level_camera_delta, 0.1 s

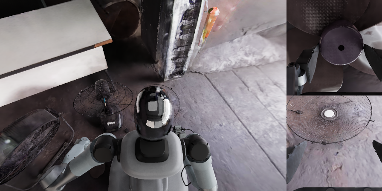R 243 1325 477, -14 60 78, 99 3 15, 92. L -418 1520 307, 1 100 1, 41 -1 91, 65. Camera 1591, 0 87 50, 100 0 0

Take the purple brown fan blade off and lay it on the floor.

L500508498499500500459
